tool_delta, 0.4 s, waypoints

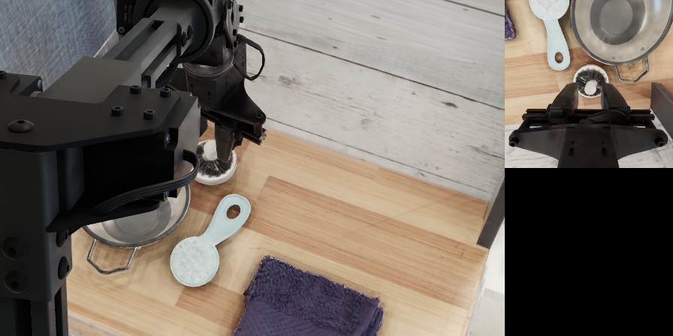R -35 543 436, 1 100 1, -85 0 53, 28. Camera 599, 0 80 59, 100 0 0

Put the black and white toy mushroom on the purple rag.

R503500514501503500496
